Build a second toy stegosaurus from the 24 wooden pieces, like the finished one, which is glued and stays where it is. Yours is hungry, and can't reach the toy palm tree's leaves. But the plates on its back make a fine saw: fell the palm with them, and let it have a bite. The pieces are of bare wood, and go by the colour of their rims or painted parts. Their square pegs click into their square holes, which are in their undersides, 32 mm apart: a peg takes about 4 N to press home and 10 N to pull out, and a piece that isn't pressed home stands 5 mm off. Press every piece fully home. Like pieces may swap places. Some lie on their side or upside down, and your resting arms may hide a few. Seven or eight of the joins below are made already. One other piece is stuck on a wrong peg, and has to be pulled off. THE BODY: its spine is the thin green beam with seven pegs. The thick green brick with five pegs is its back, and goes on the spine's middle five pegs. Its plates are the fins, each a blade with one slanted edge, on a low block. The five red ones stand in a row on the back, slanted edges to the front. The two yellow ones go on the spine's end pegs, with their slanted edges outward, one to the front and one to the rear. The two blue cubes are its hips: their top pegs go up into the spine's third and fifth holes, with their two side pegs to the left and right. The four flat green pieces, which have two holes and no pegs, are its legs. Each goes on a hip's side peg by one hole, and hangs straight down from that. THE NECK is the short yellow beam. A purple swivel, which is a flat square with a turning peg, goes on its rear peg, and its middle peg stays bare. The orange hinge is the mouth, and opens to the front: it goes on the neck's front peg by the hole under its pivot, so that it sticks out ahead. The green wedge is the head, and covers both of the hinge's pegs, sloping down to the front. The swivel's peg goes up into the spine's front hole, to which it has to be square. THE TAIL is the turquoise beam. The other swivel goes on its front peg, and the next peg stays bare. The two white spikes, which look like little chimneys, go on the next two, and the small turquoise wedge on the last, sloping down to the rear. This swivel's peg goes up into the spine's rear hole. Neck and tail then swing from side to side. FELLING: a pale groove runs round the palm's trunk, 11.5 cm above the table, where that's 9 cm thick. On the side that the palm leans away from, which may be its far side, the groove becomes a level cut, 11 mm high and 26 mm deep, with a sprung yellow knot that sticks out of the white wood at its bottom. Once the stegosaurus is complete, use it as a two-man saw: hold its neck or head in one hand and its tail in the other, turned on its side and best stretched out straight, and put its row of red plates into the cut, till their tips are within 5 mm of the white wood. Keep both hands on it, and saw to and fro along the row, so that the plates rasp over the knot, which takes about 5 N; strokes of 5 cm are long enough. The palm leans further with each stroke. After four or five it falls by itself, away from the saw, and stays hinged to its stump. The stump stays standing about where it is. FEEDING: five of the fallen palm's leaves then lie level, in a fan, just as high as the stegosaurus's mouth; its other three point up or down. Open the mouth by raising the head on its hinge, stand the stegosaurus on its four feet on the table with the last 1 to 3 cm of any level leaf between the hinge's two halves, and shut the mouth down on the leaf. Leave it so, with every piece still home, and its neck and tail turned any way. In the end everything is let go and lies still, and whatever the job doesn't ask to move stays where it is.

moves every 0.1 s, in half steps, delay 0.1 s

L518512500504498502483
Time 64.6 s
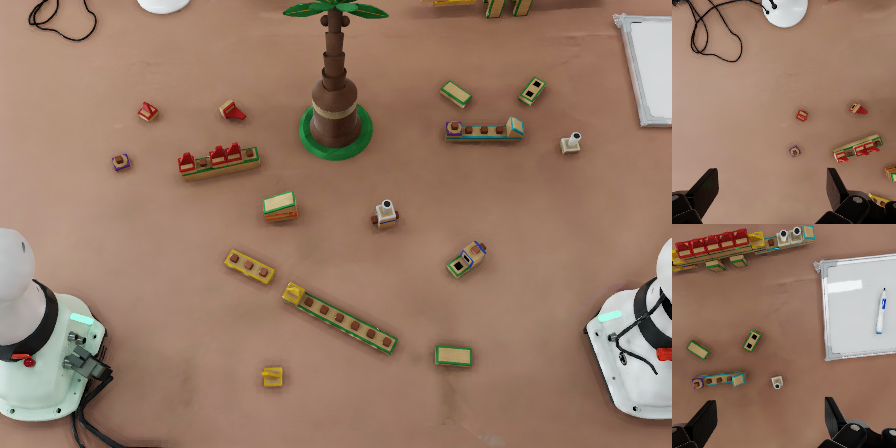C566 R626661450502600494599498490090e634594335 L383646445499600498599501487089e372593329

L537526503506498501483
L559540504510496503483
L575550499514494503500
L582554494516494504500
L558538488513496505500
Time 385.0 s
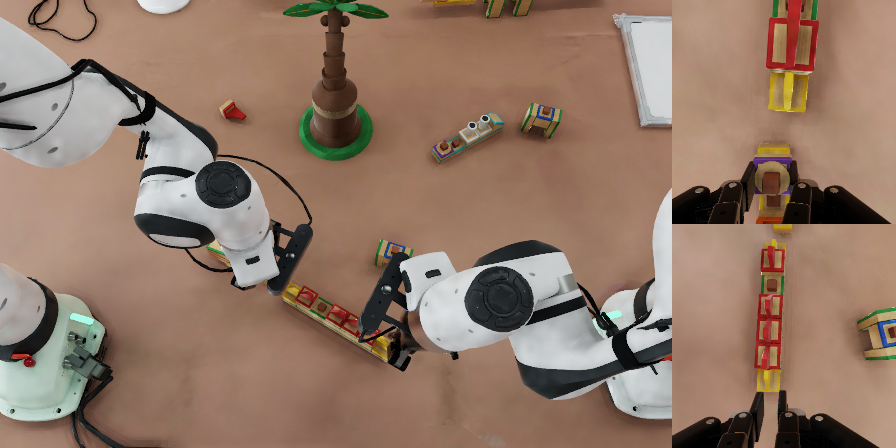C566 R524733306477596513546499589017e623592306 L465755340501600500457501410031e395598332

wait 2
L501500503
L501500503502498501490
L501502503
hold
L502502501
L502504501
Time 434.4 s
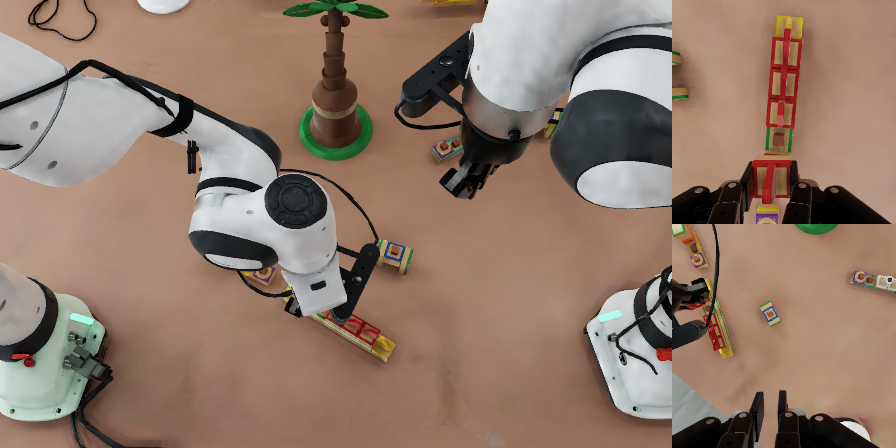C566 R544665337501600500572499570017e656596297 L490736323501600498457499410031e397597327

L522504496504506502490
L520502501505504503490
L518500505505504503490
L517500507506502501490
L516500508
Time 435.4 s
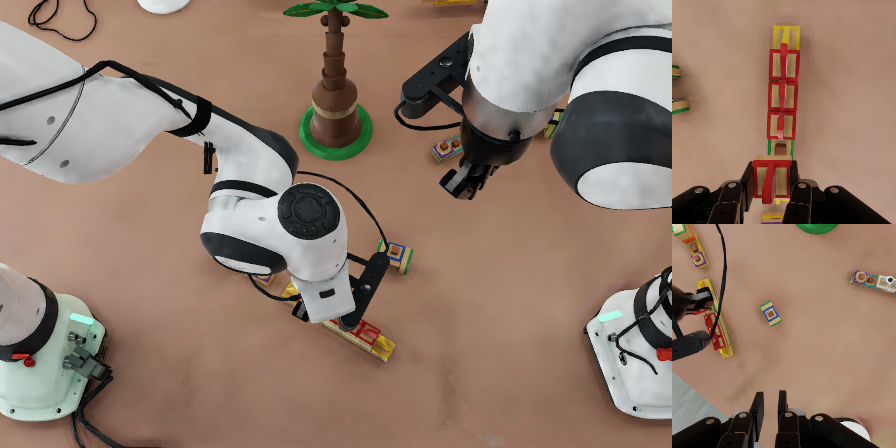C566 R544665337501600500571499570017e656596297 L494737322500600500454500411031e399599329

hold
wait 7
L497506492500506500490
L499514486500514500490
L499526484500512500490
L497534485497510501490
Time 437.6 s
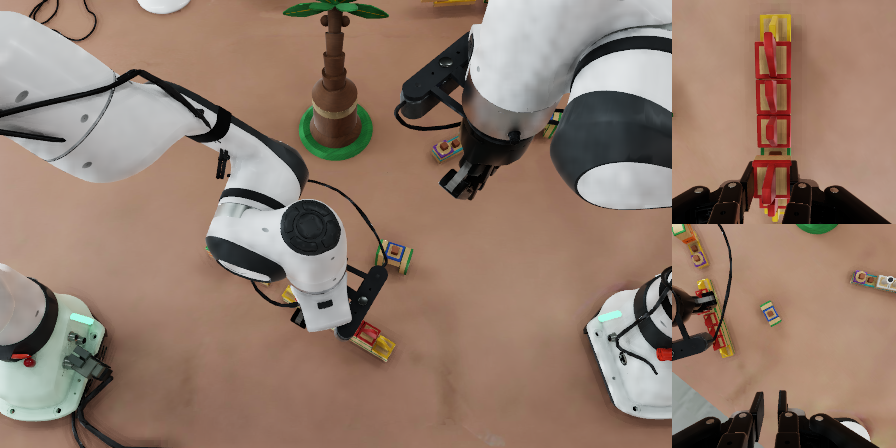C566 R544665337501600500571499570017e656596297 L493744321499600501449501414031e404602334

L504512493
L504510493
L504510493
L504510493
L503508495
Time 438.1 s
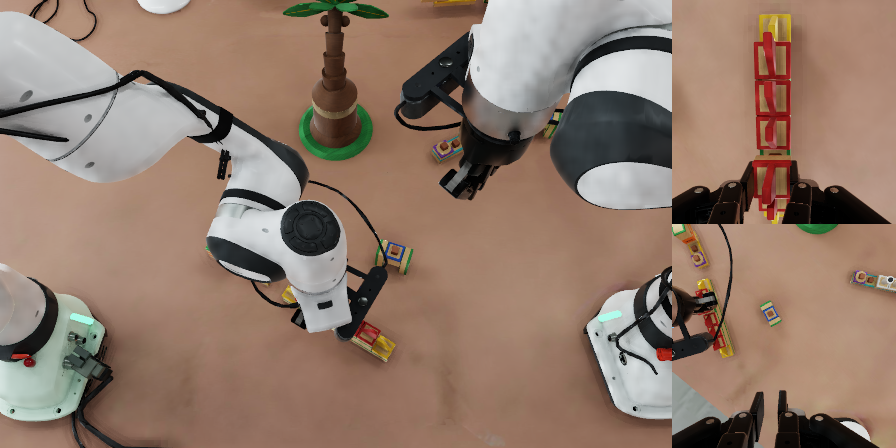C566 R544665337501600500571499570017e656596297 L493745321499600501449501414031e405602334

L500508496
L499504497
hold
hold
hold
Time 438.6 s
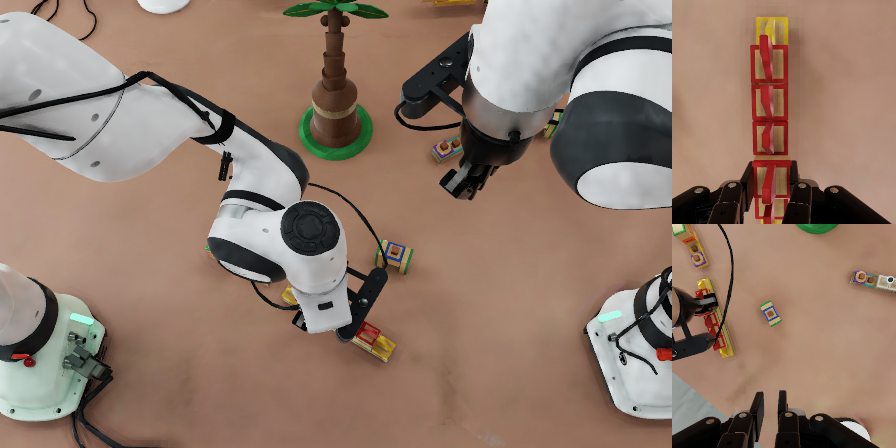C566 R544665337501600500571499570017e656596297 L493746320500600499449499414031e405603335

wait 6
L499498502
L498500504
L498502504
L498504504
L499506502
L499508502
L500508500
L500510500
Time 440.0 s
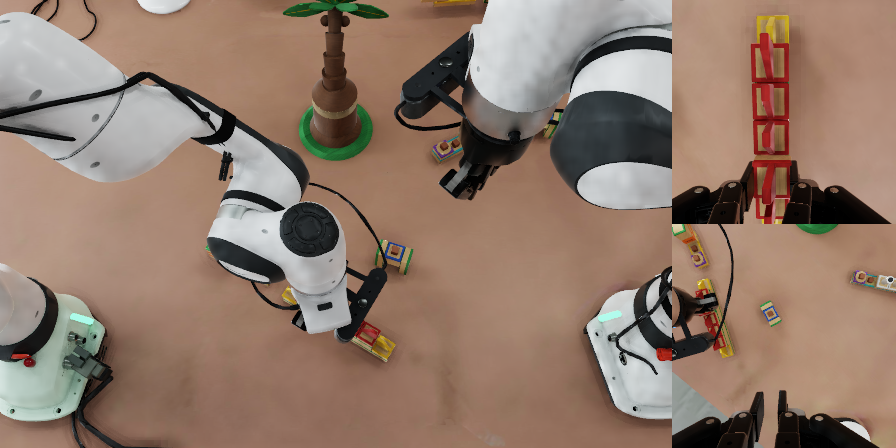C566 R544665337501600500571499570017e656596297 L493747320500600500449500414031e405603335

L498508499
L498508499
L497508501
L497508501
L497506501
L497506501
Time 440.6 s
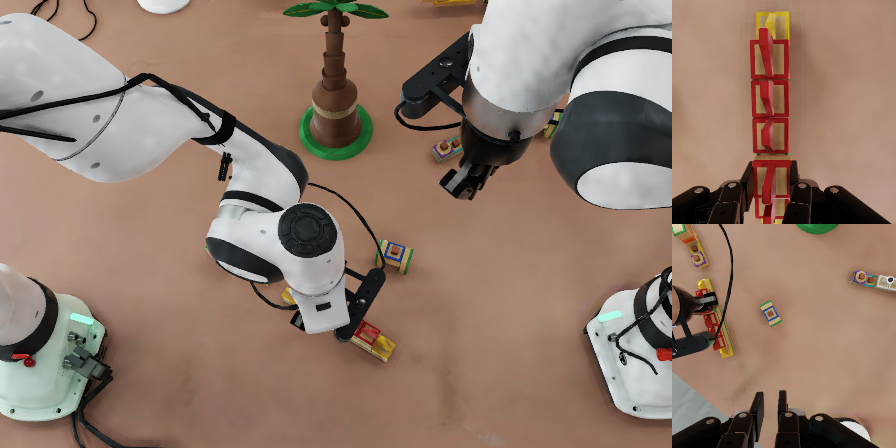C566 R544665337501600500571499570017e656596297 L492747321500600500449500414031e406603335

L499504502
L499504502
L500506500
L500506500
L503508499
L503508499
L503510499
L501512498
L503512499
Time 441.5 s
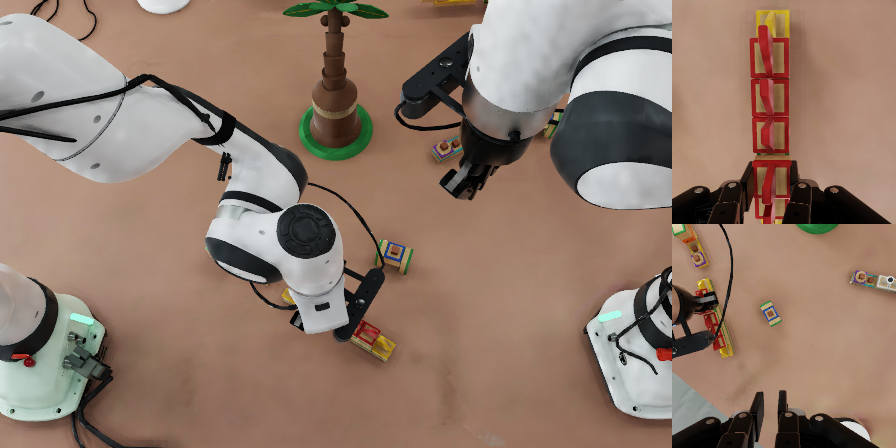C566 R544665337501600500571499570017e656596297 L492748321500600501449501414031e406603335

L503512499
L502510501
L502510501
L504510502
L503510504
L504510505
L504510505
L503512504
L504512502
L502514501
L503516499
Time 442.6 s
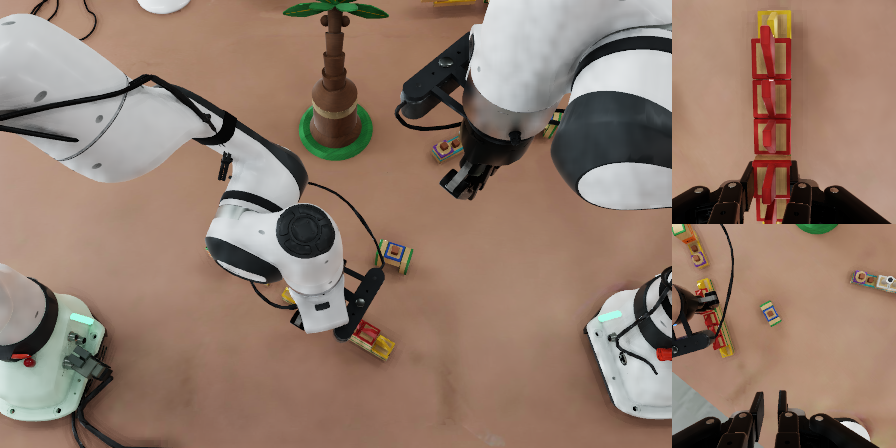C566 R544665337500600500571499570017e656596297 L492749321501600501449501414031e406604335

L504512497
L505506496
L506502497
L506500497
L506500497
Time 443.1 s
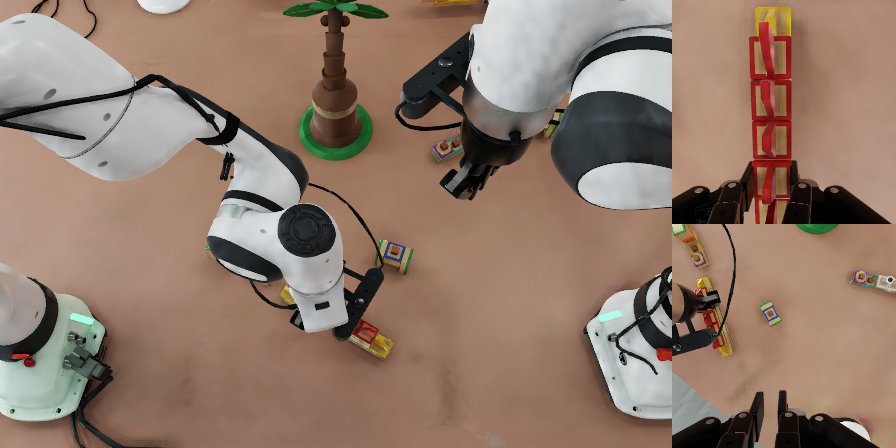C566 R544665337500600500571499570017e656596297 L492750322500600500449500414031e407604336

L506500497
L506500497
L506500497
L506500497
L504500497
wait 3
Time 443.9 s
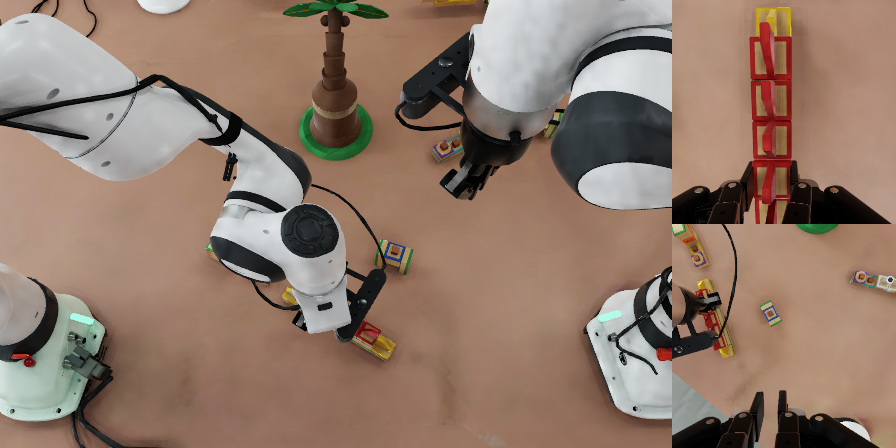C566 R544665337500600500571499570017e656596297 L493750321500600500449500414031e408605337

hold
L496510500
L492520498499500502490
L488528496498500504490
L483532493
L480532494495500504490
L479534493495500504490
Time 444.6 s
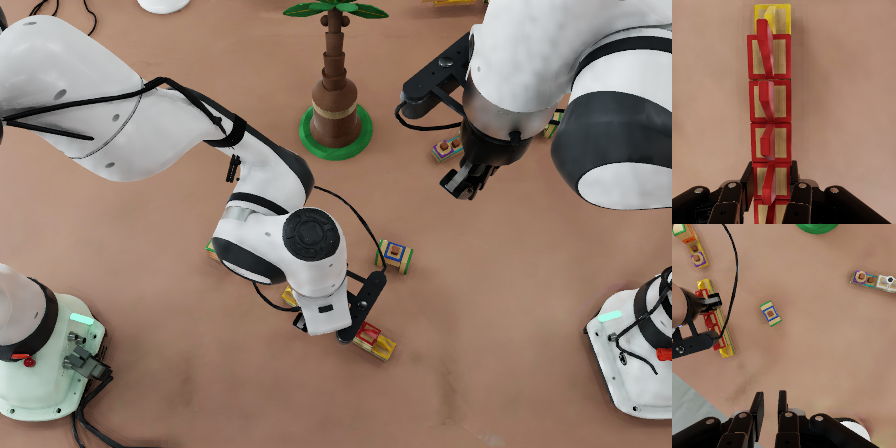C566 R544665337500600500571499570017e656596297 L493751321500600500449500414031e409606337

L479534493495500504490
L479534493495500504490
L485524494
L490514497496500503490
L496514500497500501490
L499512502498500499490
L499512502
L499512502
L499512502
L500512500
L499512502
L499512502
L499512502
L499512502
L499512502
L499512502
L499512502
L499512502
L500512500
L499506502
L499500502
L499500502498500499514
L499500502498500499511
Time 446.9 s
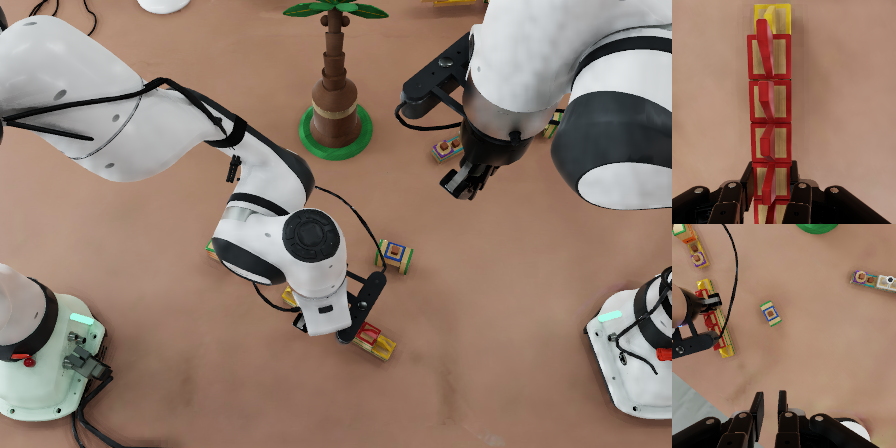C566 R544665337500600500571499570017e656596297 L493751321500600501449500414031e409606337

L499500502498500499511
L499500502498500499507
hold
hold
hold
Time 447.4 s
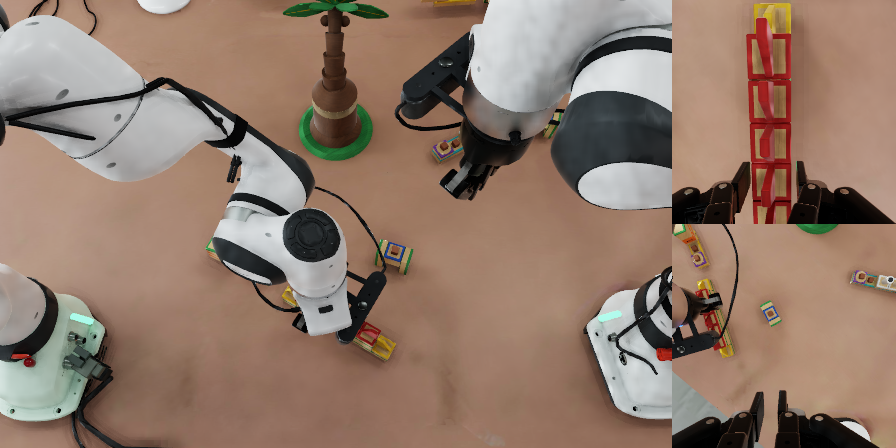C566 R544665337500600500571500570017e656596297 L493752321500600500449500414042e409606337

hold
hold
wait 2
L497484501
L497472501
L496444500
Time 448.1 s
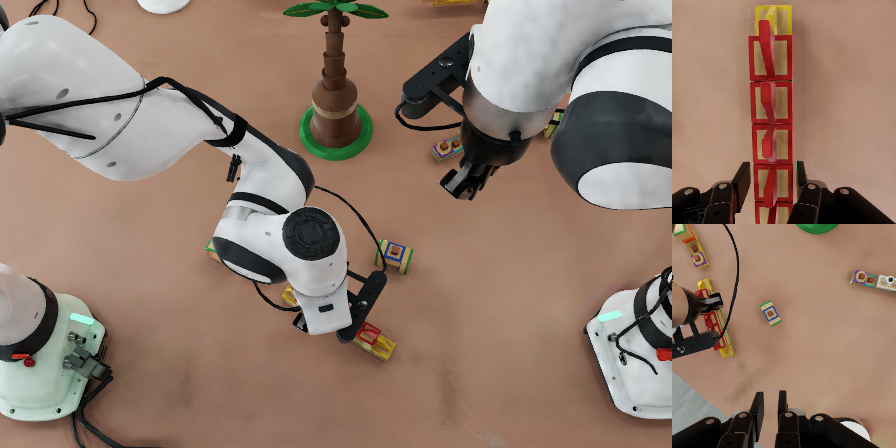C566 R544665337500600500571500570017e656596297 L493752321500600500449500414042e408605337

L497418501
L489396512506496501500
L478384525508492502500
L473402526510492503500
R492510498500500500540 L455420546510488503500
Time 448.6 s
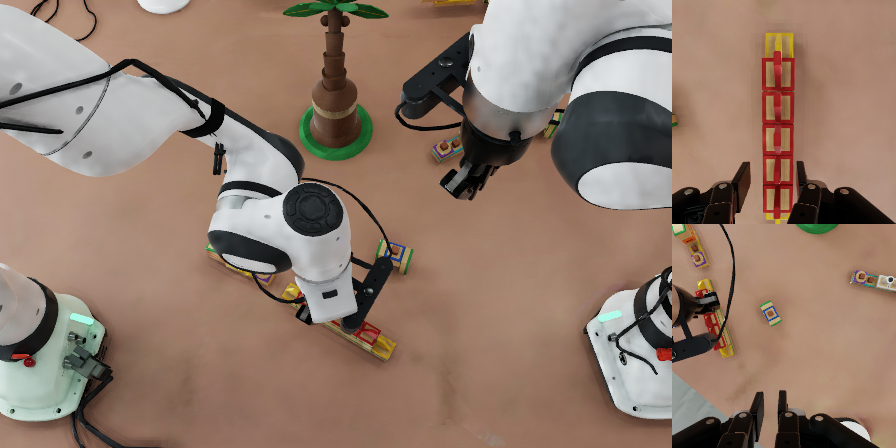C566 R544665337500600500571500570017e656596297 L495739321501600496451497413042e402601333

R484522496500498500540 L440440561509482505500
R479532493500496500540 L429450575509478505500
R480530494500496500529 L437462564509484505500
R466546487501494498515 L436468566509484505500
R452560484499494497500 L434470565509482505500
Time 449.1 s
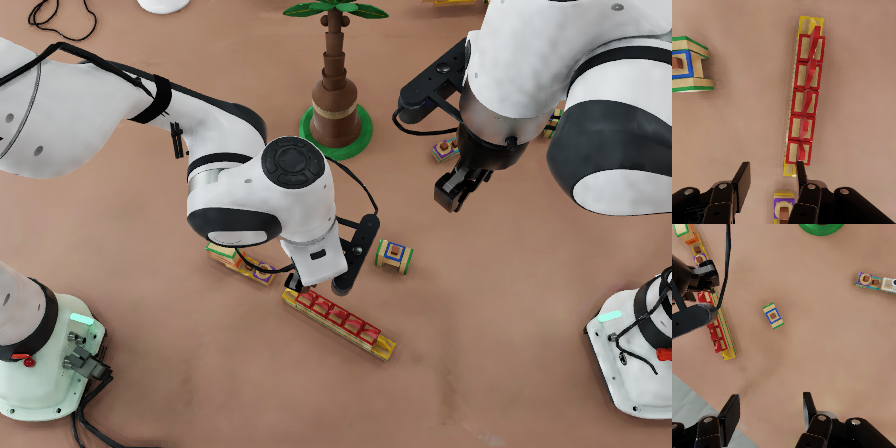C566 R542668337499600501571501571059e655596298 L489729333502600497461498408042e392595322

R441576480500492496500 L429470574507478504500
R448568484498494495500 L438474562507482504500
R444572482498494495500 L437476568507482504500
R441572483498494495500 L436476570506480506500
R436578480497492496500 L430476576506478506500
